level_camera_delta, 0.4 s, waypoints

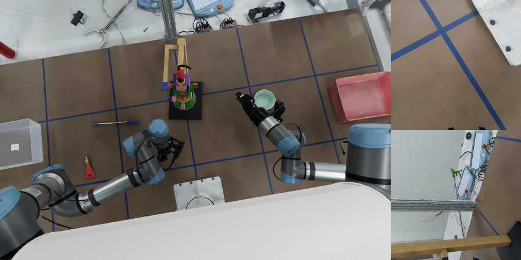R 187 1004 333, -53 36 77, 22 93 -28, 31. L -158 1253 95, 0 95 -30, -39 -28 -88, 31. Camera 1347, -1 98 18, 100 1 0

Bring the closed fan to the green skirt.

R499500500501500500501 L371559415508526489499
